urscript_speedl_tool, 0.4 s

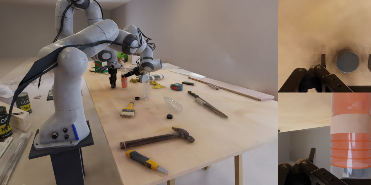R -125 344 1384, -85 37 37, -40 0 -92, 86. L -217 435 1365, 0 100 1, 11 -1 99, 64. Camera 450, 0 34 94, 100 0 0

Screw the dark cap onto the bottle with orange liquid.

speedl(in_tool([0.000, 0.000, -0.002, 0.00, 0.00, 0.00]), a=5) # right
rq_move(52) # right
speedl(in_tool([0.003, 0.000, -0.004, -0.01, 0.00, 0.00]), a=5) # left
rq_move(112) # left
